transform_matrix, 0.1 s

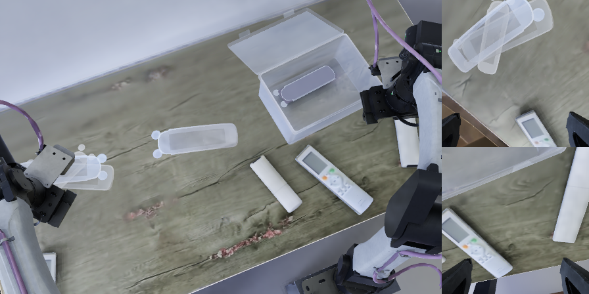R 282 -415 178, 6 -4 -100, -24 -97 2, 70. L 373 284 195, 23 -1 -97, -74 -65 -16, 82. Camera 72 38 1047, 29 -12 -95, -37 -93 0
right matrix: 0.968 -0.243 0.059 0.282 -0.241 -0.970 -0.036 -0.415 0.066 0.020 -0.998 0.178; gripper: 0.070
left matrix: 0.635 -0.738 0.227 0.373 -0.756 -0.655 -0.013 0.284 0.158 -0.163 -0.974 0.195; gripper: 0.082

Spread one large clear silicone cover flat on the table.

right matrix: 0.964 -0.264 -0.021 0.279 -0.265 -0.964 -0.016 -0.440 -0.016 0.021 -1.000 0.158
left matrix: 0.499 -0.845 0.193 0.389 -0.860 -0.509 -0.006 0.283 0.103 -0.163 -0.981 0.179; gripper: 0.081
